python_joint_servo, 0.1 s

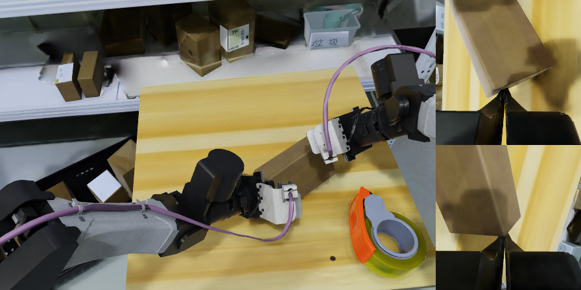R joints 8 111 84 -38 -37 -107, 449 -170 196, 24 64 -73, 77 34 55, 0. L joints -44 108 54 25 8 52, 358 -35 166, 52 -70 -49, -76 -12 -64, 0. Camera -2 -3 794, 59 8 -81, 5 -100 -6
right.servo_j([0.136, 1.946, 1.460, -0.667, -0.650, -1.860])
right.gripper.move(0.000)
left.servo_j([-0.776, 1.881, 0.937, 0.430, 0.133, 0.905])
left.gripper.move(0.000)

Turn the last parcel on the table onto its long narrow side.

right.servo_j([0.163, 1.989, 1.428, -0.655, -0.702, -1.879])
left.servo_j([-0.779, 1.861, 0.894, 0.492, 0.151, 0.928])
